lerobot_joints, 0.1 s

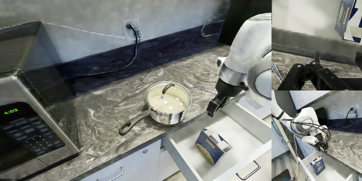R joints -4 10 9 -139 -7 151 0, 498 46 26, 3 -2 -100, -17 99 -2, 67. Camera 323 458 466, 69 -29 -67, -45 -89 -8
{"j1.pos": -3.8, "j2.pos": 9.6, "j3.pos": 8.7, "j4.pos": -139.1, "j5.pos": -6.6, "j6.pos": 150.5, "j7.pos": -0.2, "grip.pos": 76}

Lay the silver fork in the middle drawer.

{"j1.pos": -8.7, "j2.pos": 16.3, "j3.pos": 9.3, "j4.pos": -124.4, "j5.pos": -4.8, "j6.pos": 141.2, "j7.pos": -19.8, "grip.pos": 76}
